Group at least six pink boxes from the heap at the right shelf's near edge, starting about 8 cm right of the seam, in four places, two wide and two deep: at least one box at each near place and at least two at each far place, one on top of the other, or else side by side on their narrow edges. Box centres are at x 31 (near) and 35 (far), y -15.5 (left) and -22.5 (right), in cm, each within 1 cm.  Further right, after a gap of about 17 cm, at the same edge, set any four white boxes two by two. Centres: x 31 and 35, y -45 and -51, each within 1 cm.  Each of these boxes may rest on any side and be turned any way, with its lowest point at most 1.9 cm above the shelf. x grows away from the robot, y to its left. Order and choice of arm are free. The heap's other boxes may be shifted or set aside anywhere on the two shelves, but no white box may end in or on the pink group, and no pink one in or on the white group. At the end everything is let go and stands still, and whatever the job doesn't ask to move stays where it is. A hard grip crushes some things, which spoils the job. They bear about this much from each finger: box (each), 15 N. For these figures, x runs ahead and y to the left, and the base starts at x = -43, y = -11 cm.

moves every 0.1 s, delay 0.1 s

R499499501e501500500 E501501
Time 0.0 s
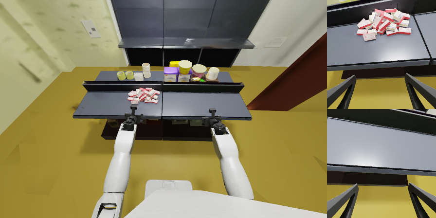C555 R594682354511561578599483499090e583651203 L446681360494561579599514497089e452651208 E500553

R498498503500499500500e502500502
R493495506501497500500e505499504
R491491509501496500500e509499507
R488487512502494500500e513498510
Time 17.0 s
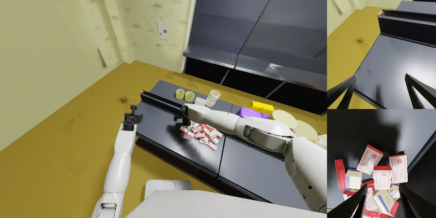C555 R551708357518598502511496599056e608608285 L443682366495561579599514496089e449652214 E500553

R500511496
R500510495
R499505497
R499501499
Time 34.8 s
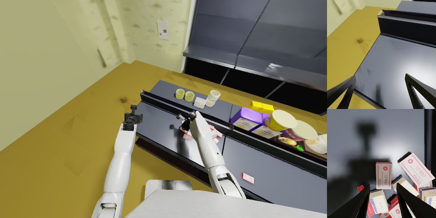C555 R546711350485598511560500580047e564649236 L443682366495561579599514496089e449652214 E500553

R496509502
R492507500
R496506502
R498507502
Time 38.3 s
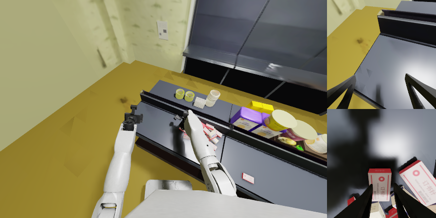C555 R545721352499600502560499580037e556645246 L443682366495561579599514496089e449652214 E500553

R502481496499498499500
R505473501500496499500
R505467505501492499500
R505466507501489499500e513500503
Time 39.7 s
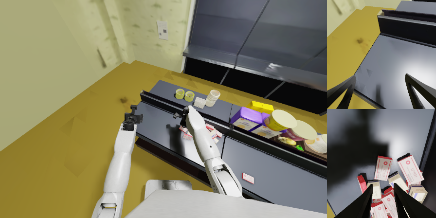C555 R545705351500600500546501589037e562646245 L443682366495561579599514496089e449652214 E500553

hold
hold
R501503499500503500519
R501506498500506500519
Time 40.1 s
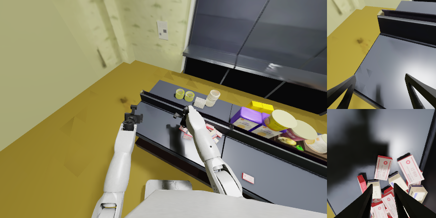C555 R545705351500600499546501589041e562646245 L443682366495561579599514496089e449652214 E500553

R501509498499510500512
R501511498499512501500
R498514497499510501500
R496515497500506501500
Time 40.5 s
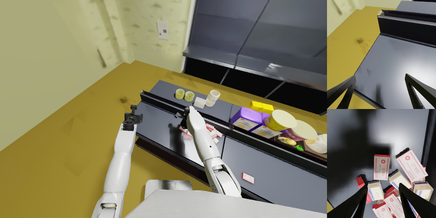C555 R547708351500600499557501582056e560646244 L443682366495561579599514496089e449652214 E500553

R496513497499504501500e484499498
R496510498e485499499
R494508500
R494508501501499501500
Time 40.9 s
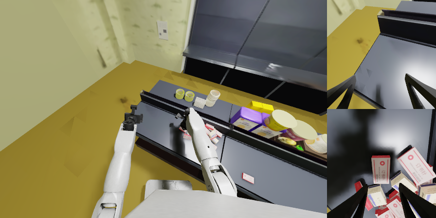C555 R547713350500600498562502579056e556646244 L443682366495561579599514496089e448652214 E500553

R496507502
R498507501
R498508500
R498504501
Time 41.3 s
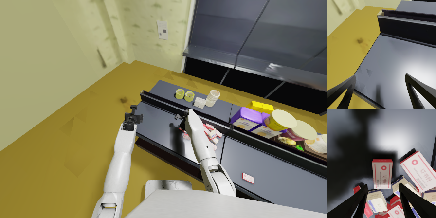C555 R546716350500600499561501579056e555645244 L443682366495561579599514496089e448652214 E500553

R497500501
R498499502
R498499501
R498499502
R498499501
R498499501
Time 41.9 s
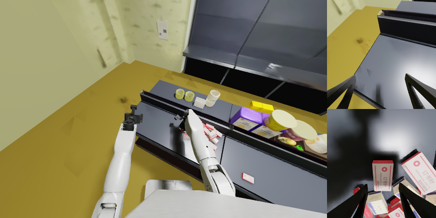C555 R546717350499600499561501579056e555645244 L443682366495561579599514496089e448652214 E500553

hold
hold
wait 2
R497501502
R495502503
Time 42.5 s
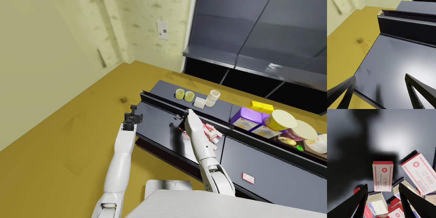C555 R546717351499600499561501579056e554645245 L443682366495561579599514496089e448652214 E500553

R494505503
R494507503
R497511501
R498512500
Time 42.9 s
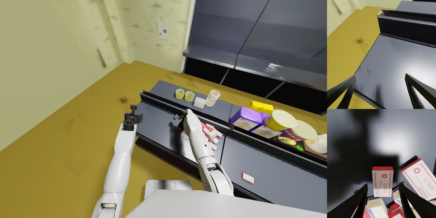C555 R544719352499600499561501579056e553644246 L443682366495561579599514496089e448652214 E500553

R500510500
R500508500
R499504500500500500495
R499501500500500500495
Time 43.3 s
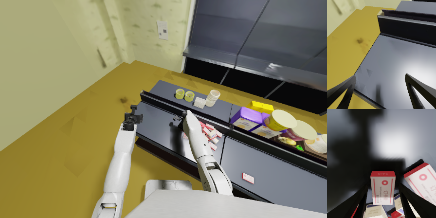C555 R544723352499600499561501579055e552644247 L443682366495561579599514496089e448652214 E500553

R499500500500500500494
R500500500500500500494
R500500500500500500494
R500500500500500500494
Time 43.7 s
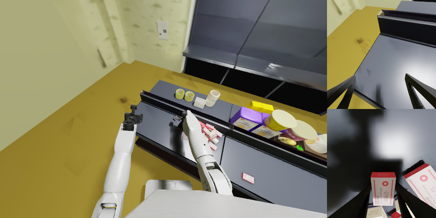C555 R544723352499600499561501579045e552644247 L443682366495561579599514496089e448652214 E500553

R500500500500500500494
R500500500500500500494
hold
hold
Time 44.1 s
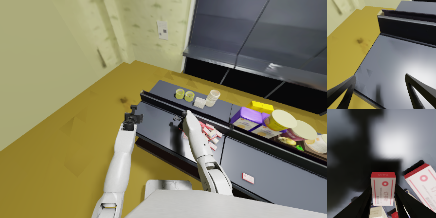C555 R544723352499600499561501579038e552644247 L443682366495561579599514496089e448652214 E500553

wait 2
R501499499
R501498497
R502492497
R502486498
R502480498499497499500
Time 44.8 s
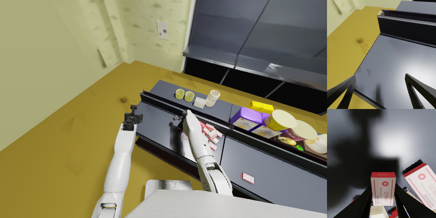C555 R543720352498600499561502579038e552644246 L443682366495561579599514496089e448652214 E500553

R504475499500495499500
R505473500501491499500
R506473500501489499500
R505479501500491498500
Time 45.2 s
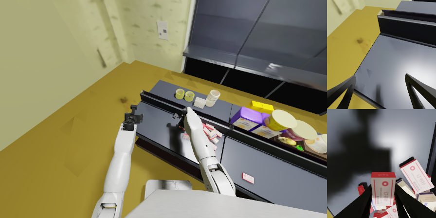C555 R542710352498600499553502585038e556645245 L443682366495561579599514496089e449652214 E500553

R505484503501493498500e515500503
R504491502501496499500e511500502
R505496502
R504499501
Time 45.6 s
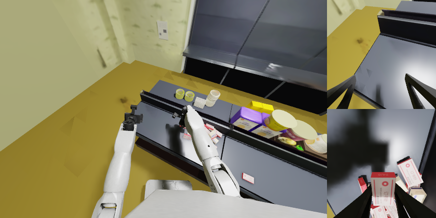C555 R543705352500600500546500589038e560646245 L443682366495561579599514496089e449652214 E500553

R502500500
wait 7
R504500496
R508500491
R516497485
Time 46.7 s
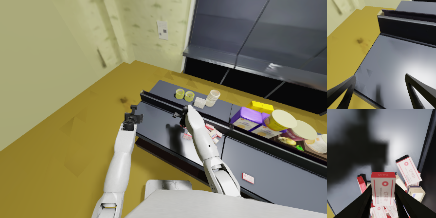C555 R544705352500600500546500589038e561646244 L443682366495561579599514496089e449652214 E500553

R522497478
R527496475
R528496474
R528496474
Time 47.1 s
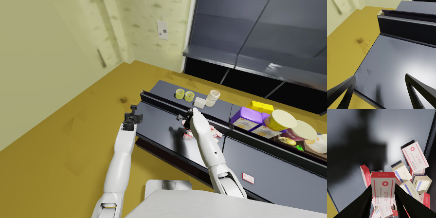C555 R552702344500600500546500589038e567648237 L443682366495561579599514496089e449652214 E500553

R527496473
R527498473
R527499473
R526500473
